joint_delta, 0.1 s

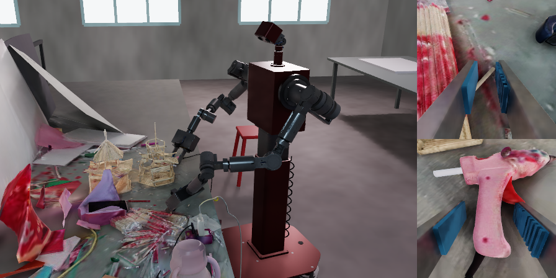R joints 115 -48 31 102 20 -46 -145, 420 -317 17, 59 27 -76, 43 -90 1, 54. L joints -124 -85 119 -56 -51 54 51, 578 190 16, 34 -58 -74, -87 -50 -1, 20. Camera 950 1678 888, -32 -88 -34, -94 34 0

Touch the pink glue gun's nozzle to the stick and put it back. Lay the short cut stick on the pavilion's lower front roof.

R500500500500500500500499 L502501503491508504489501
